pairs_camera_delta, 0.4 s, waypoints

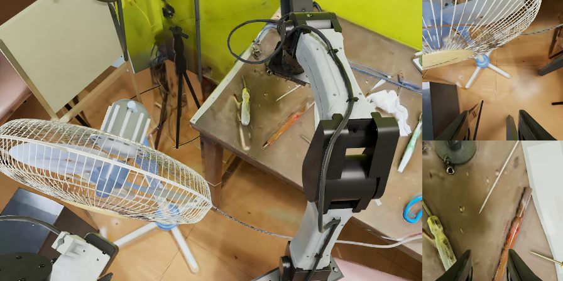R 193 -157 793, 17 10 98, 90 38 -19, 28. L -173 197 496, 19 -10 98, 88 47 -12, 38. Camera 796, 0 -47 -88

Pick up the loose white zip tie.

R: position x=+39 y=-29 z=+75 rotation rx=-1.7 ry=+8.3 rz=+17.2 grip=-1 | L: position x=+53 y=-1 z=-18 rotation rx=+7.5 ry=+12.2 rz=+12.6 grip=-3
